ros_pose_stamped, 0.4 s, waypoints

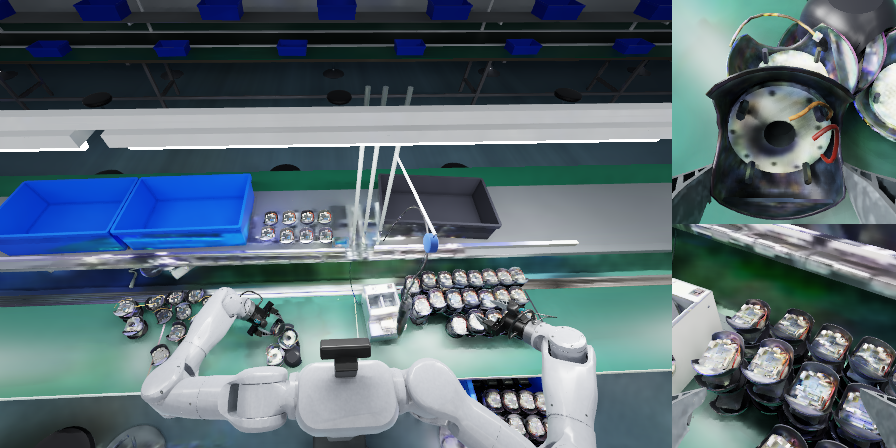R 256 -502 295, 72 38 -57, 49 -87 4, 82. L 308 256 63, -8 -58 -81, -75 57 -33, 66. Camera -112 36 1226, 63 -3 -77, -4 -100 1
right_pose: {position: {x: 0.2561, y: -0.5022, z: 0.2948}, orientation: {x: -0.855, y: -0.235, z: -0.451, w: 0.101}}
right_gripper: {position: 0.0822}
left_pose: {position: {x: 0.3084, y: 0.2555, z: 0.0629}, orientation: {x: 0.385, y: -0.871, z: 0.259, w: 0.160}}
left_gripper: {position: 0.0662}

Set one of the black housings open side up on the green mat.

left_pose: {position: {x: 0.3093, y: 0.2534, z: 0.0879}, orientation: {x: 0.385, y: -0.872, z: 0.259, w: 0.158}}
left_gripper: {position: 0.0596}
